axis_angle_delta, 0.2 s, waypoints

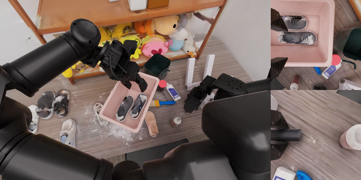R 279 -196 31, -7 -14 -99, 81 56 -14, 29. L 355 141 249, -3 -24 -97, -54 -81 22, 62. Camera 70 200 781, 46 -9 -88, -19 -98 0

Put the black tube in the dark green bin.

right position: 1.3 0.7 5.6; rotation: -0.42 0.81 -0.41 1.4; gripper: 0.0
left gripper: 6.3
